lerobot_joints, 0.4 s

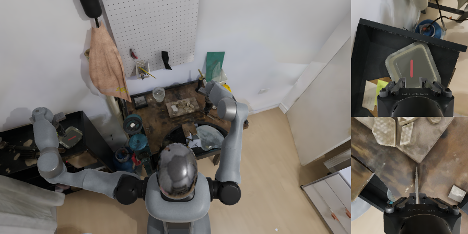R joints -125 -86 41 64 103 -38 -47, 605 -210 18, 3 -2 -100, 79 -61 3, 8. L joints 107 11 -58 -51 -14 6 75, 412 780 49, 17 12 -98, -79 -58 -21, 32. Camera -193 -7 1211, 54 2 -84, 2 -100 -1
{"right_j1.pos": -125.0, "right_j2.pos": -85.6, "right_j3.pos": 41.2, "right_j4.pos": 64.5, "right_j5.pos": 103.3, "right_j6.pos": -37.8, "right_j7.pos": -47.3, "right_grip.pos": 8, "left_j1.pos": 107.5, "left_j2.pos": 11.3, "left_j3.pos": -58.2, "left_j4.pos": -50.7, "left_j5.pos": -13.7, "left_j6.pos": 5.6, "left_j7.pos": 74.6, "left_grip.pos": 31}

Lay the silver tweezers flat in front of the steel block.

{"right_j1.pos": -117.6, "right_j2.pos": -87.8, "right_j3.pos": 42.2, "right_j4.pos": 66.5, "right_j5.pos": 99.5, "right_j6.pos": -35.8, "right_j7.pos": -52.7, "right_grip.pos": 0, "left_j1.pos": 107.5, "left_j2.pos": 11.3, "left_j3.pos": -58.2, "left_j4.pos": -50.7, "left_j5.pos": -13.7, "left_j6.pos": 5.6, "left_j7.pos": 74.6, "left_grip.pos": 32}
